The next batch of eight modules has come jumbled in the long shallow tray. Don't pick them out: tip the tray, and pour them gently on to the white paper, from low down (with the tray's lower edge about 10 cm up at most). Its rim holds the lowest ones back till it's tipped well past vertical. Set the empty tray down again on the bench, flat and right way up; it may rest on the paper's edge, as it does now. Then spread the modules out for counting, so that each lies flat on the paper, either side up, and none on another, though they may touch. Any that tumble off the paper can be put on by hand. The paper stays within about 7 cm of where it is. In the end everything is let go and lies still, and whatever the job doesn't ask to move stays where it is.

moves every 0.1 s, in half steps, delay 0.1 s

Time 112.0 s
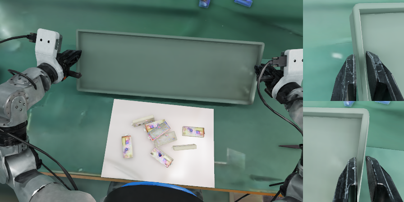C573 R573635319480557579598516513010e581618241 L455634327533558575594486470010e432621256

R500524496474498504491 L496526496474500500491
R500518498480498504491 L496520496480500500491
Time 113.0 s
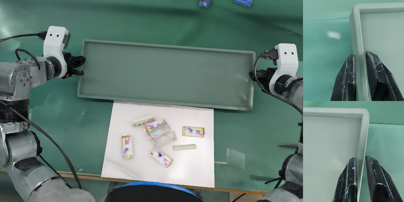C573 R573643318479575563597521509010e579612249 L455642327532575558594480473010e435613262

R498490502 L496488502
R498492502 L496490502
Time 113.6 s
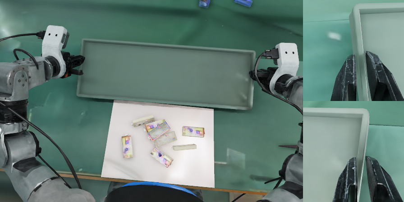C573 R572642318478574564597521509010e579612249 L454641327532574558594480473010e434613262

hold
R500520498486500501491 L498520500486498501491
R500538498474500502491 L498538498474498502491
R502548494470502502491 L498548496470498504491
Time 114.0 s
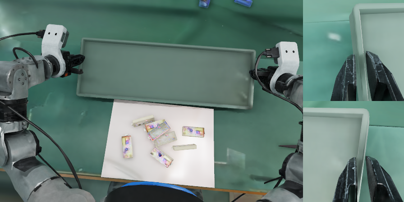C573 R572642319478576561597522509010e578610251 L455641328533576556594478475010e436612263

R501556484470502502491 L497554486470500504491
R501548482472500502491 L499548484472502504491
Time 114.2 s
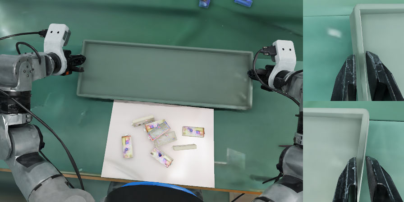C573 R572647318477580555597524506010e576609254 L454645327532581550595477477010e438611266

R501538486476500500491 L499540486476502504491
R501534488480500500491 L499534488480500504491
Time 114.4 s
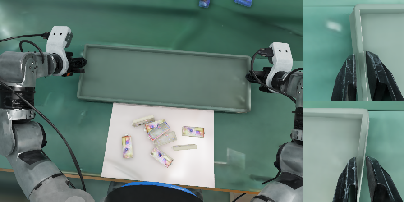C573 R572649318476584549597525505010e574608256 L454648327532584544595476478010e439610267

R501528490486500499491 L499528490486500503491
R501524492488500499491 L500522494488500503491
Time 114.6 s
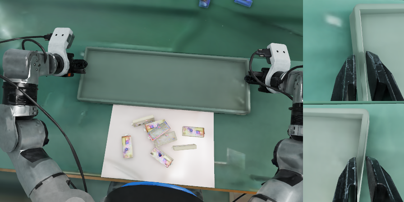C573 R572652317476585546597525504010e573607257 L454650326531586541595475480010e440609268

R502522496490500499491 L500520496490502503491e511488509
R500522498490500499491 L500522498490502505491
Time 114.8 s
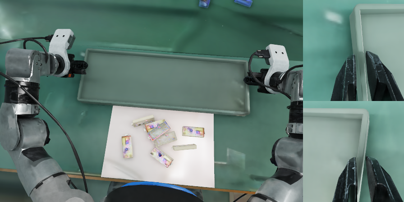C573 R572653317475586544596526503010e572607258 L454651326531587539595475480010e441609269

R502522498490500499491 L500524498490500505491
R504518496492500499491 L500522496490500503491
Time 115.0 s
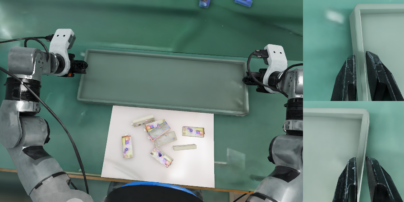C573 R572654317475587542596527503010e571606260 L454652326530588538595476481010e442608270

R504514496494500498491 L500516496494500502491
R502512496 L502512496
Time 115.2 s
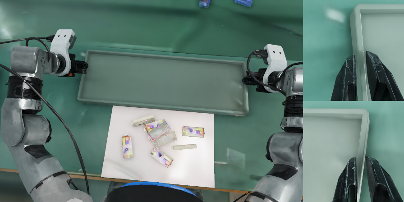C573 R572654317474587542596528503010e570606260 L454653326530588537595475481010e442608270

R504512496496500496491 L504510496
R502512496496500494491 L502510496
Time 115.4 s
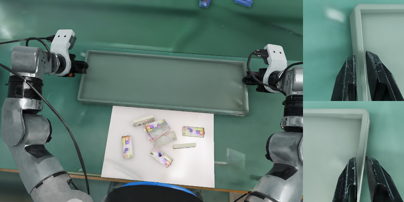C573 R572654317474587542596528503010e570606261 L454653326530588537595475481010e442608270

R502512496496500494491 L502508496
R502510496 L502508496
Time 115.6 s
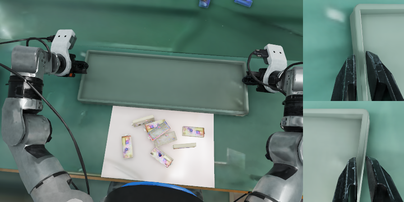C573 R572654317474587542596528503010e570606261 L454653326530588537595475481010e442608270

R500510496 L504508496
R500510496 L504506496
R500510496498500498524 L502506496496502500524
R500510496498498498524 L502506496496502500524
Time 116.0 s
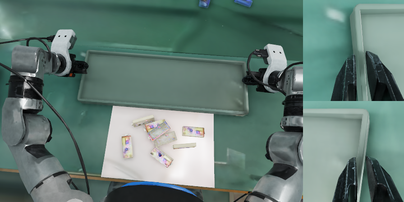C573 R572654317475587542596526502015e570606261 L454653326530588536595476481015e443608270

R498508496498498498517 L500504498498500500518
R498502498 L494498500
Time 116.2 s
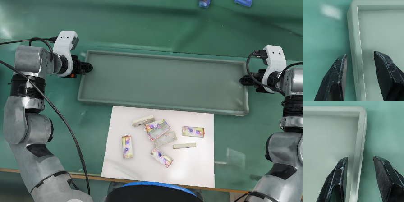C573 R572655317475588541597526503032e570606260 L454654326530589535595475481032e443608270

R500502498 L498496500
L500498500
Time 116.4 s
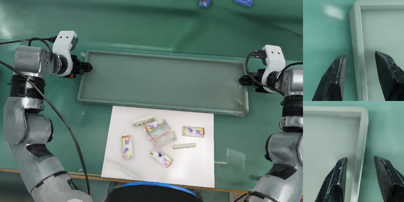C573 R572655317476588541597525503032e570607261 L454654326529589535595476481033e443608270

hold
R505476492512502499500 L496472496514500497500
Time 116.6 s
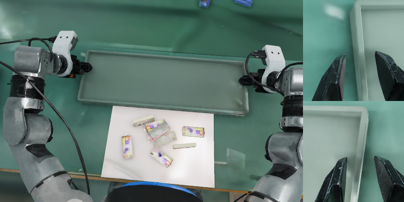C573 R572655317476588541597525503032e571607260 L454654326529589535595476481033e442608270

R509450487524502498500 L491446491526500498500
R494428478536498499500 L502428478538504495500
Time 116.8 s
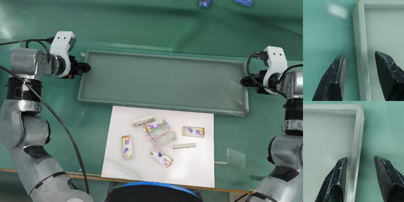C573 R574654314478587544597523502032e574609256 L451652324527587540596478482033e439609266

R485412481546496500500 L520416474546508493500
R466426475540484503500 L537434457541516491500
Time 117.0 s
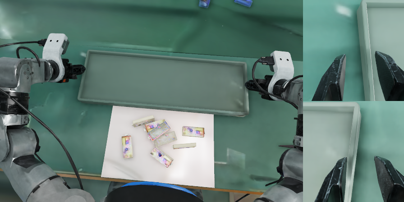C573 R575650311480583552598522504032e579612248 L450648321528583548596480479033e433611260

R456444469532474504500 L554450448533524491500
R455460465524472502500e526494442 L560460443529530492500e464492427
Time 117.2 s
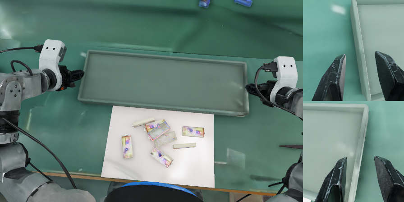C573 R571646308475578558597521513032e582614242 L453645315532579553594481472033e428612253

R455472461520472502500e524492440 L560468441528530494500e470490428
R449476462520470504500 L560474439526528494500
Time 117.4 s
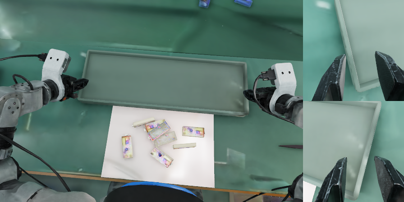C573 R568645303471576559596520521032e584614237 L456645309536576554591483463033e426612246

R445482460518470505500 L562474439526528494500
R464476479516480503500 L539466465524518496500
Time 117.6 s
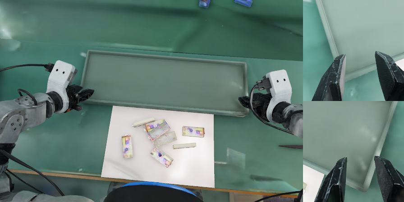C573 R564646298465574558593521530032e585614232 L461645302542573554588483455033e424613240

R466474479516480503500 L535470465524518496500
R467482468516478501500 L535482453522520498500
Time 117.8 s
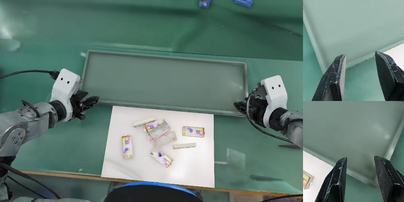C573 R561644296461571558591521536032e586614229 L465643299547568556584483449033e424615236

R463488457516474501500 L537492437522524500500
R472480476516482499500 L523490458518516505500
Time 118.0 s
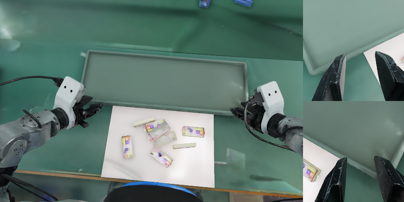C573 R556645291455570556587521544032e586614225 L469643293553564555580485442033e424618232

R470480472518478499500 L517490465516520503500
R461484459518472499500 L519492460514526503500
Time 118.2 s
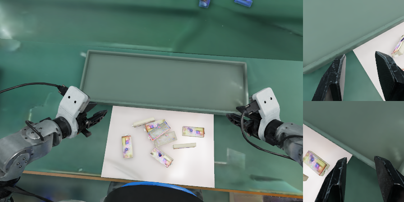C573 R554644289451567556584520550032e586615222 L472641290556562556576488437033e424620229

R465488459516474499500 L515498463510524501500
R465480467520472500500 L508496475510528501500
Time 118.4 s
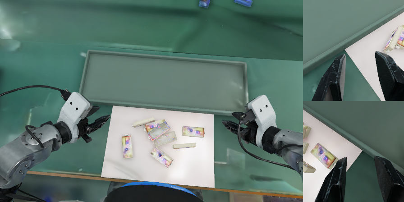C573 R550644283447566553580518558032e586615218 L474641286561560552570490430033e424622227

R469480468518470503500 L505494486508530499500
R478484476516474501500 L499498492506524502500
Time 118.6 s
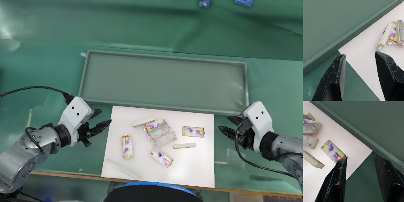C573 R547643280441563550574517565032e585615216 L475640284566557548563492423033e425622226

R485482485516470501500 L499500490506528500500
R489484487516466503500 L499500486504536498500
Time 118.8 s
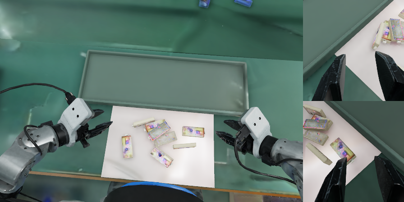C573 R545642278436560548568514572032e585615214 L476639283571556543556493417033e424622226

R493486486516460505500 L501498484506542498500
R495490484516460505500 L501498484506542500500
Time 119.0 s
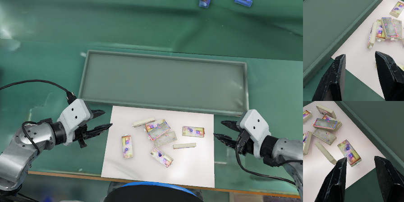C573 R543640276429557542557511581032e585615214 L476638282577554535545494411033e424621226

R499494490510474503500 L499502488504526500500
R499492492510476501500 L499502490504524500500
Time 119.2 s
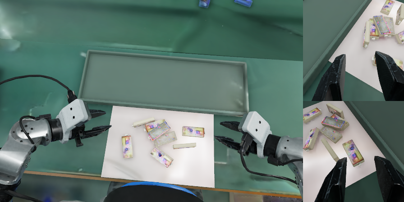C573 R543640275425554537549509587032e585615214 L476638281580553528535496406033e424620227

R499492492508476503500 L501500488504526498500
R499492490510474503500 L499500490504528498500
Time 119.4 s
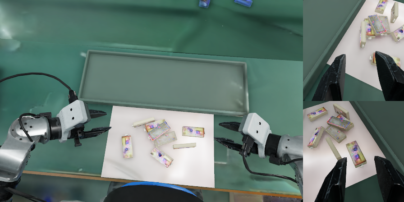C573 R542639274421553532542507590032e585616215 L476637281583552522527497404033e424620228

R497492490508476503500 L499500488502526500500
R497492490508476503500 L499500488502526500500
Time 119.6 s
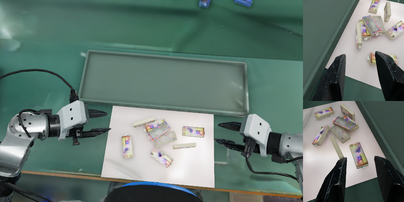C573 R542638273419552527535505594032e585616216 L477637280585551516519499402033e424620229

R497492490510474503500 L501500488502528500500
R499496492508482501500 L499502492502520500500
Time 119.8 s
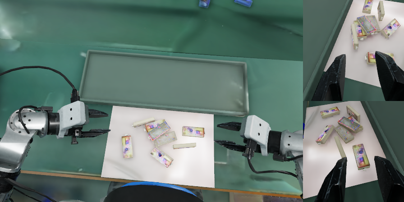C573 R541638272416550522527503596032e585617217 L477636279586550509510500401033e424619231

R502498496504492502500 L498506494498508500500
R504500498 L496506496
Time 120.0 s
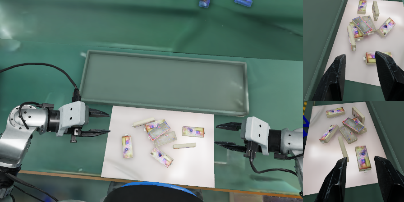C573 R541638271415550519523501597032e585617217 L477636279587550506506501400033e424619232

R504498502 L498504498
R504498502 L496504498
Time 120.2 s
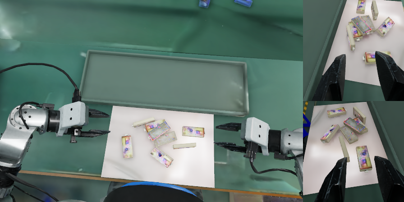C573 R541638271415549519523501597032e585617217 L477636278587550506506501400033e424619232

R504498502 L496506498
R504498502 L498504500
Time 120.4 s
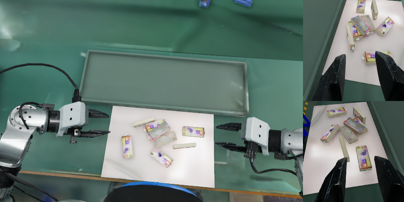C573 R541638271415549519523501597032e585617217 L477637278586550505506500400033e424619232

R504498502
hold
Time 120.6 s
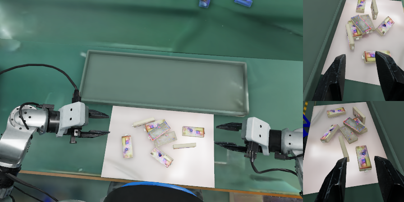C573 R541638272415549520523501597032e585617217 L477637278586550505506500400033e424619232

hold
hold
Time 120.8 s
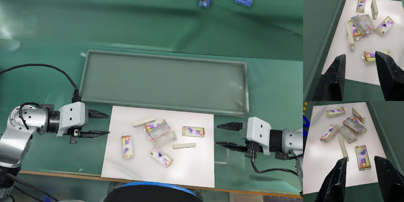C573 R542638272415549520523501597032e585617217 L477637278586550505506500400033e424619232

hold
R500500500500500500512 L508508493501506512467
R500500498500500500512 L515514487502510524467
